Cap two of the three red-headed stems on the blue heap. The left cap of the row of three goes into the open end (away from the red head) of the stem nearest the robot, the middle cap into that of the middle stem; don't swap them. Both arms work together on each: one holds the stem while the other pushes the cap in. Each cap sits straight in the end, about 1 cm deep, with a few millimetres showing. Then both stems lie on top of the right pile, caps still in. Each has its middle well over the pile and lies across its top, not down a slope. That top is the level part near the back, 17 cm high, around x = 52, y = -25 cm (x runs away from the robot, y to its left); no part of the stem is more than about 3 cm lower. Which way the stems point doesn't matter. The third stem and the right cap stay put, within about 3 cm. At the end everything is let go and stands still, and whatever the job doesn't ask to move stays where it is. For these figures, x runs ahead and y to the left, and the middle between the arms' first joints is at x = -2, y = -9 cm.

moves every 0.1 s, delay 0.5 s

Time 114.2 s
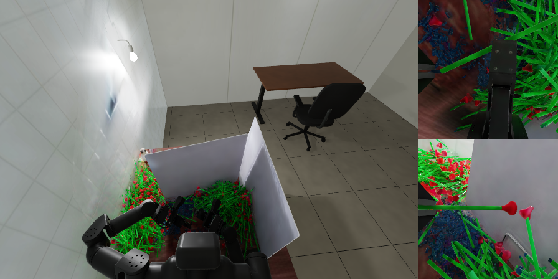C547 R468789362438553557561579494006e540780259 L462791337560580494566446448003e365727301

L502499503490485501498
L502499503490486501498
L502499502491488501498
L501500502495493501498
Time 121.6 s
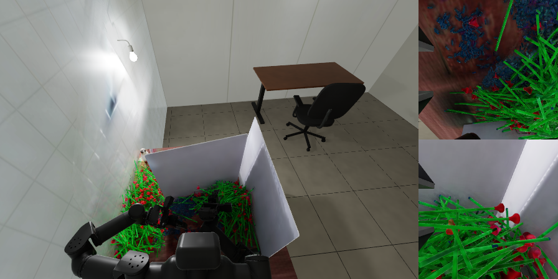C547 R509776383531555578514578439047e539777284 L455778331560580495579440488047e357718289

hold
hold
hold
hold
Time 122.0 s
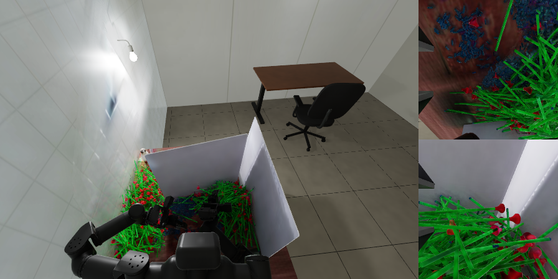C547 R509775383531555578514578439047e538777284 L455778331560580495579440488047e357718289

hold
hold
hold
hold
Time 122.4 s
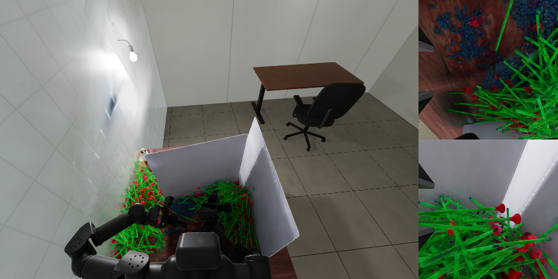C547 R509775383531555578514578439047e538777284 L455778331560580495579440488047e357718289

hold
hold
hold
